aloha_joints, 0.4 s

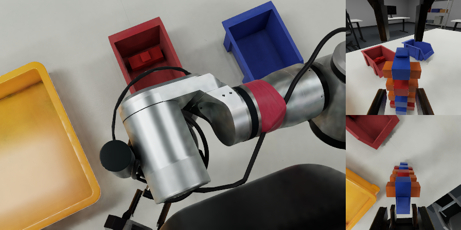R joints -78 -27 55 -111 -61 108 46, 256 6 216, 0 0 -100, -69 -73 0, 41. L joints 9 38 -42 -113 34 -16 119, 209 48 144, 74 -65 -19, -66 -75 0, 41. Camera 173 24 1000, 19 -7 -98, -35 -94 0
[0.160, 0.658, -0.736, -1.973, 0.593, -0.288, 2.073, 0.85, -1.357, -0.468, 0.967, -1.945, -1.072, 1.881, 0.801, 0.85]

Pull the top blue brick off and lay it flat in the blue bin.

[0.160, 0.658, -0.736, -1.973, 0.593, -0.288, 2.073, 0.88, -1.383, -0.481, 0.993, -1.947, -1.101, 1.853, 0.840, 0.86]
